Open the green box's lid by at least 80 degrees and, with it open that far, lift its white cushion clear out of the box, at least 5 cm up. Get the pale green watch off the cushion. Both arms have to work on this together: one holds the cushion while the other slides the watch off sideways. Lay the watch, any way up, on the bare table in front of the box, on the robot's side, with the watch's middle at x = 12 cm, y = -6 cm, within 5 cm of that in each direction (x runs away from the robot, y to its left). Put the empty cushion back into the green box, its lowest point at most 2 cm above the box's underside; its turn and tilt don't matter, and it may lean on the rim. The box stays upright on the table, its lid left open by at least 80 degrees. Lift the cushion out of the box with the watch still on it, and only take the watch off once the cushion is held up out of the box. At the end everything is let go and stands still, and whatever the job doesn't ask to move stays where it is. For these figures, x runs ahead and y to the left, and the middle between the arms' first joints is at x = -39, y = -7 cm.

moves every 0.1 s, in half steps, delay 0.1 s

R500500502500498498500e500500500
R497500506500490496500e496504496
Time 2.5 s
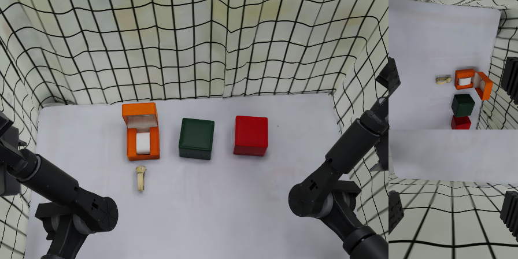C564 R606734347499600501490499600080e565729315 L401718335496595530490469595080e443723306

R495500511503482492500e495506493
R494500517506476487500e493512489
R491498523504468482500e493514487
R489498529504460480500e493516487
R484498534505454476500e494520483
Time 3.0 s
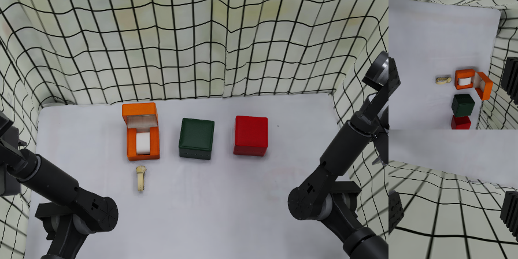C564 R606733352509599506469497595080e565731314 L401718335496595530490469595080e443723306

R478496538503448472500e494524481
R471496541501442470500e494524479
R465496544502436466500e492526477
R455496545500432464500e493530475
R445498546496430459500e495530473
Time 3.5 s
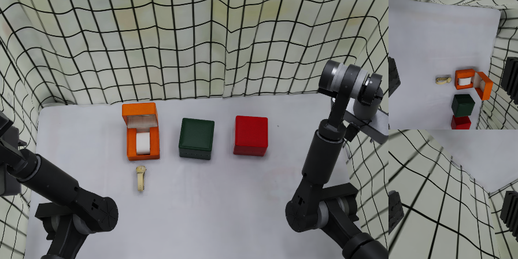C564 R600731364530593520424511564080e564737310 L401718335496595530490469595080e443723306

R434502547495428457500e495530473
R423506546491424455500e495530471
R415510543489424453500e497532470
R405516538487424450500e497532470
R396524533486422446500e500532468
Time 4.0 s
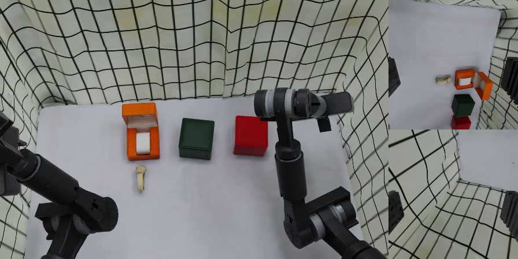C564 R581732377545579542414550498080e564745303 L401718335496595530490469595080e443723306

R387532524484422446500e500534466
R384542515482424444500e500532466
R380548509484426444500e502532466
R377558499482428444500e504530466
R378564491482430442500e503528468
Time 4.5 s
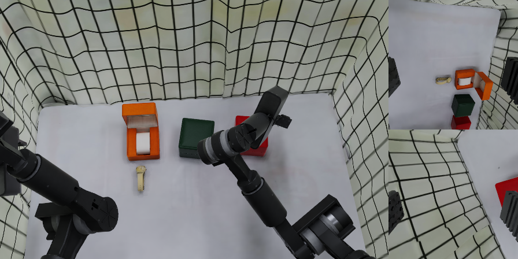C564 R551742384544563564474577442080e565754295 L401718335496595530490469595080e443723306

R381570483484432442500e503526468
R388576474484436444500e503526468
R393580466484438446500e503522470
R399580463486442448500e503520472
R410580458487446450500e503520472
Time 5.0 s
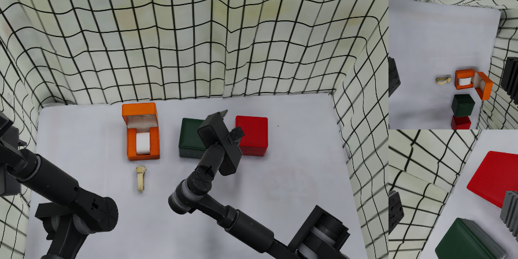C564 R522762379530554578553558439080e567760288 L401718335496595530490469595080e443723306

R418580455489450453500e505518474
R427578454491454457500e505516476
R435570455492456461500e504514478
R445564456494462465500e504512480
R454558459493468469500e502510482
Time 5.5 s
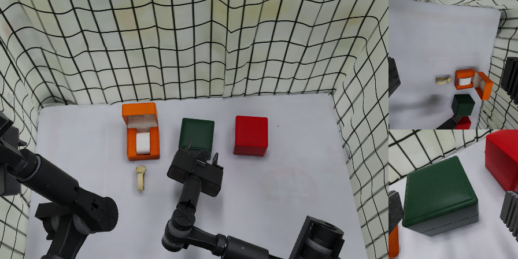C564 R504781370518552583591525466080e569764283 L401718335496595530490469595080e443723306

R464548464495472473500e500508484
R469536470498478482500e499506488
R476528477497486488500e499504492
R484514484499492492500e497500494
R489502491e496500496
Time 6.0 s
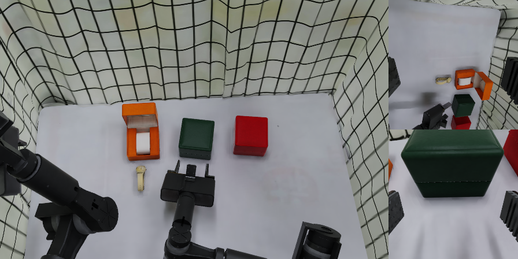C564 R497793362511553584599501486080e570766280 L401718335496595530490469595080e443723306

R490500495
R490500495
R492498495
R492498495
R492498495
R494498495
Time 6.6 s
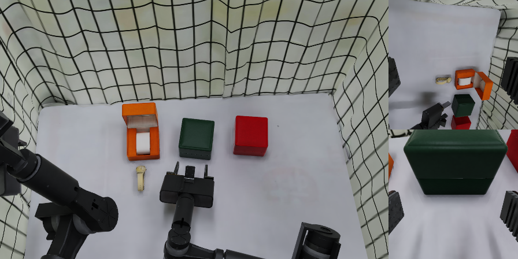C564 R496794362511553584599500487080e570766280 L401718335496595530490469595080e443723306

R496498498
hold
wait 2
R504518515500498500500e506504499
R514554542500494500500e519510496
R519564544e519512494
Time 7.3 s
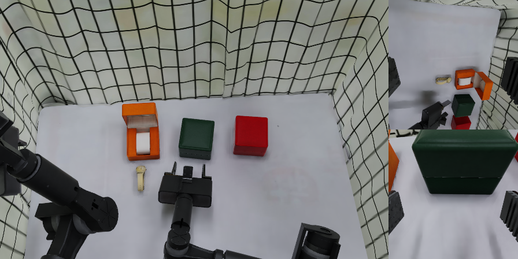C564 R495796363507553585600501491080e570767279 L401718335496595530490469595080e443723306

R518536522e510506497
R506508503
hold
hold
hold
R500500502500500500471
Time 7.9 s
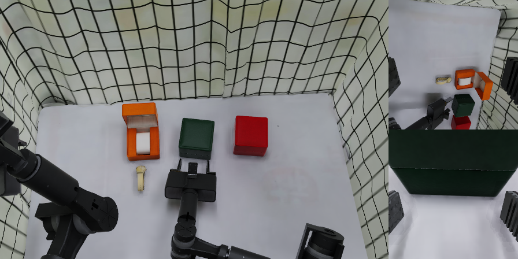C564 R498803368508553585600500491080e572768279 L401718335496595530490469595080e443723306

R500500504500500500471
R501502506500500500487e491506475
R501504510e486506466
R504512504
R503506508
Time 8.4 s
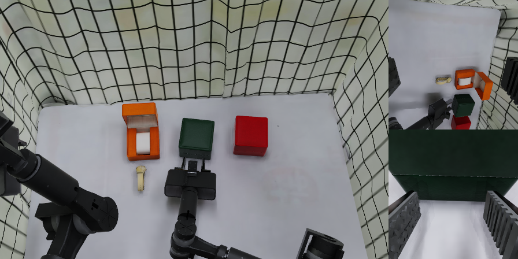C564 R498803370508552585600500491052e571769275 L401718335496595530490469595080e443723306

R501502508e486502476
R501500508e483502470
R502506500
R502496504
R499490506
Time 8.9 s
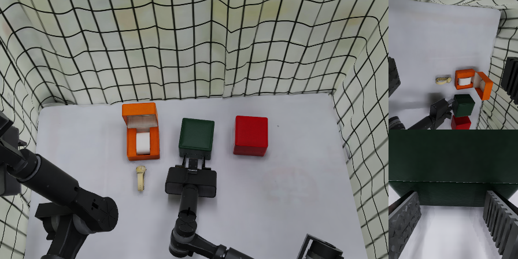C564 R498803372508553585600500491052e568769272 L401718335496595530490469595080e443723306

R499488506
R501488506
R501488508
R501488508e494498495
R500492504e495500493
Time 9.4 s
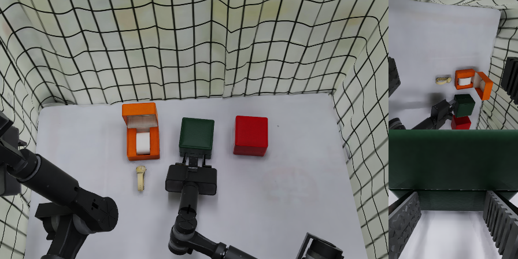C564 R499801373508553584600500491052e568768272 L401718335496595530490469595080e443723306

hold
hold
hold
R501492506
R501482512
R500478514
